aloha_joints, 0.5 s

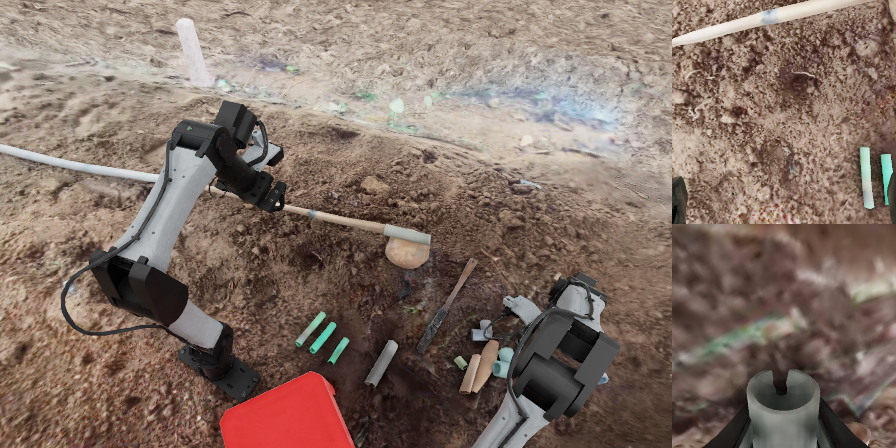R joints -10 131 100 -58 -4 -74, 431 -325 370, 2 7 -100, 90 -44 -2, 27. L joints 13 77 96 -82 5 11, 278 313 670, 45 1 -89, 2 -100 -1, 98. Camera -143 -142 1254, 56 35 -75, 53 -85 0
[0.223, 1.351, 1.679, -1.439, 0.086, 0.185, 1.00, -0.170, 2.290, 1.740, -1.015, -0.075, -1.286, 0.27]

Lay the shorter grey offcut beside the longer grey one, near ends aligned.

[0.223, 1.351, 1.679, -1.439, 0.086, 0.185, 1.00, -0.168, 2.312, 1.948, -1.199, -0.074, -1.284, 0.21]
